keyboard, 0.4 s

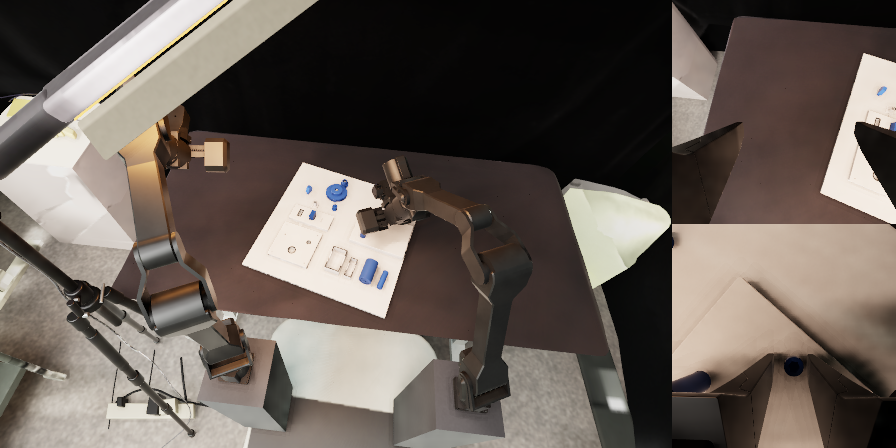R 157 813 559, -15 93 34, 94 3 33, 23. L -282 564 532, -1 81 59, 100 0 1, 79. Camera 848, 2 83 56, 100 -3 0

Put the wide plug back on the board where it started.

R> a1 r5 s1 x1
